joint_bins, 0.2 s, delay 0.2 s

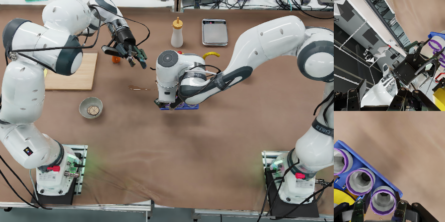R joints 17 34 52 -111 -41 128 -133, 266 37 123, 5 0 -100, -70 72 -4, 50. L joints -43 33 29 -100 -68 51 -81, 329 151 317, -88 -47 -5, 37 -60 -71, 60. Camera -285 17 1158, 44 2 -90, 3 -100 -1

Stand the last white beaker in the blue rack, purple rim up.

128 128 128 128 128 128 128 29 128 128 128 128 128 128 128 179
